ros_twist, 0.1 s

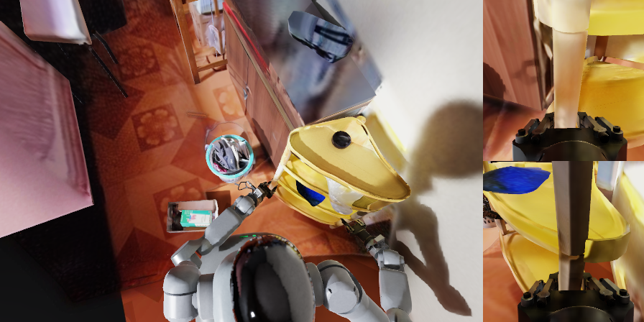R 267 -490 206, 77 35 -54, 41 -91 -1, 30. L 475 -163 140, 51 -61 -61, -77 -64 0, 31. Camera 78 45 1559, 36 -2 -93, -5 -100 0

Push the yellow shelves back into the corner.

right_twist: {linear: {x: 0.036, y: -0.045, z: -0.008}, angular: {x: 0.00, y: 0.00, z: 0.00}}
right_gripper: {position: 0.000}
left_twist: {linear: {x: 0.036, y: -0.045, z: -0.016}, angular: {x: 0.00, y: 0.00, z: 0.00}}
left_gripper: {position: 0.000}
